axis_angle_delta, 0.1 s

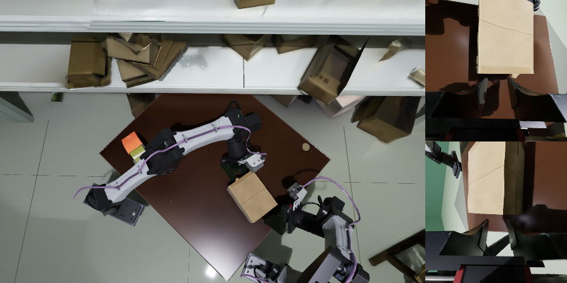R 177 -227 48, 3 86 -52, 67 -40 -63, 46. L 272 -68 44, -59 -56 -58, -80 50 34, 50. Camera 73 -57 1039, 27 12 -96, 39 -92 0

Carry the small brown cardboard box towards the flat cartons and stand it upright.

right position: 0.6 1.1 0.1; rotation: 0.19 0.27 -0.94 0.5; gripper: 4.7
left position: -0.1 -1.1 0.2; rotation: -0.62 -0.76 -0.19 2.3; gripper: 5.0
